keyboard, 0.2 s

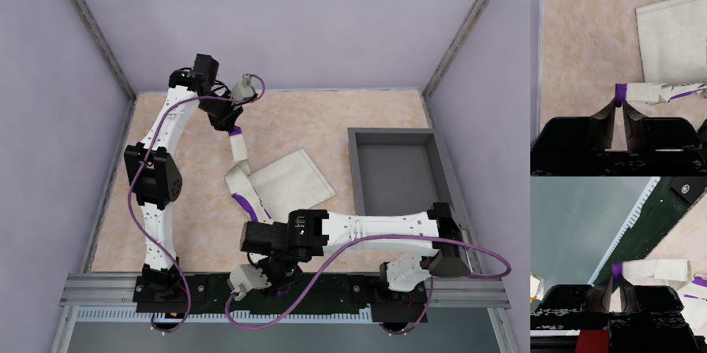R 14 789 150, -28 88 -38, -53 19 83, 11. L -128 782 626, 53 83 20, 32 3 -95, 12. Camera 947, -3 87 50, 100 3 0

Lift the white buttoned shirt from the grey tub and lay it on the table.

R> d5 r5 w2 x11 L> a6 r7 w4 i2 x12
